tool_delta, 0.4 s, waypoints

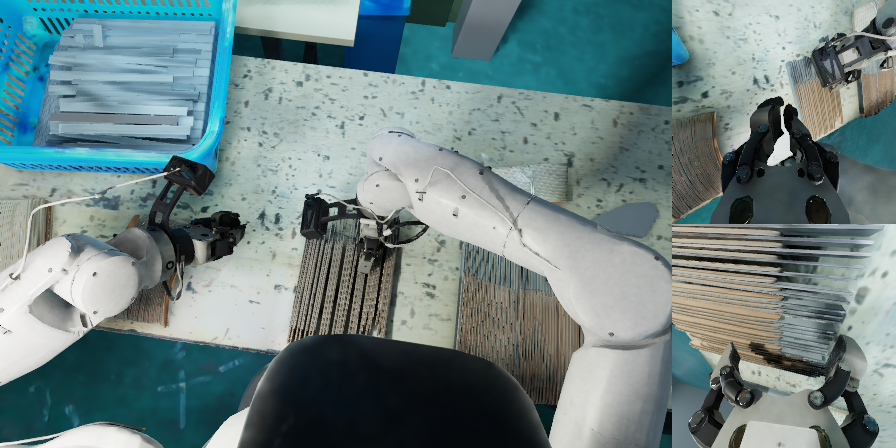R 53 841 203, -13 97 -21, 8 22 97, 120. L -158 712 190, 54 74 41, 83 -39 -39, 0. Camera 860, 0 96 27, 100 0 0

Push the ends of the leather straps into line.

R492557487500500501500 L469519533497489494500
